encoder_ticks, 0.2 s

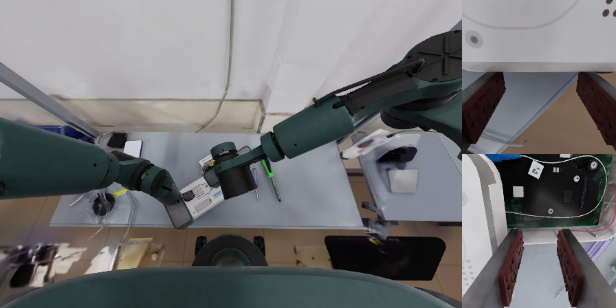R joints 15 113 142 78 82 -60 -105, 474 -9 69, 13 -8 -99, 55 -83 14, 23. L joints -82 122 61 -127 -22 -19 -143, 358 167 68, -7 11 -99, -83 -55 0, 49. Base. Head 0 66. Camera 306 -1 626, 41 0 -91, 0 -100 0
2215,3334,3659,2939,2977,1360,848,23,1113,3438,2743,599,1797,1836,423,49,0,0,2048,2048,2798

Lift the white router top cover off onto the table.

2213,3351,3658,2938,2978,1356,863,24,1113,3431,2735,571,1796,1863,423,48,0,0,2048,2048,2797
